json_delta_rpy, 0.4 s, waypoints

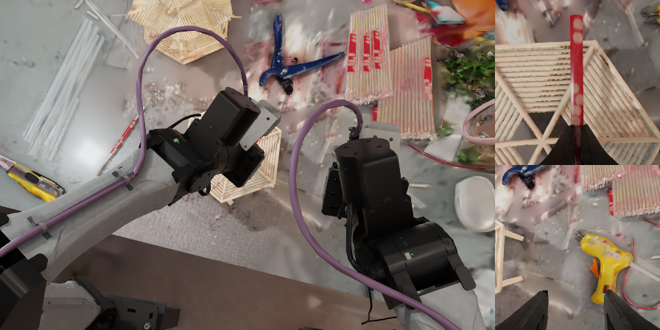R 268 -149 215, 62 0 -78, 0 -100 0, 36. L 316 21 122, 43 -30 -85, -55 -83 1, 3. Camera 57 -20 835, 31 5 -95, 15 -99 0

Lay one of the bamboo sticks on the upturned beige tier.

{"right": {"position": {"x": 0.0, "y": 0.1, "z": 0.2}, "rotation": {"roll": 0.0, "pitch": -0.1, "yaw": 0.1}}, "left": {"position": {"x": -6.0, "y": 1.6, "z": -19.1}, "rotation": {"roll": 1.0, "pitch": 2.0, "yaw": 0.0}, "grip": 0.00}}
